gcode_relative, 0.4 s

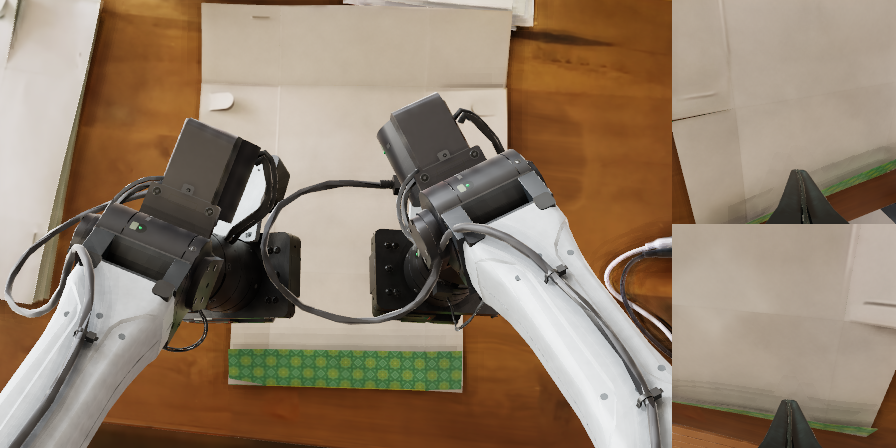R 260 -35 50, -18 21 -96, 2 -98 -21, 0. L 264 74 61, 3 -41 -91, 2 -91 41, 0. Camera 153 21 951, 19 1 -98, 5 -100 0

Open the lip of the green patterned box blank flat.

T1 G91 G1 X0.0 Y0.1 Z-0.5 A-0.1 B-0.3 C0.2 S0.0
T2 G91 G1 X0.3 Y-0.3 Z-6.6 A0.0 B0.0 C-0.3 S0.0
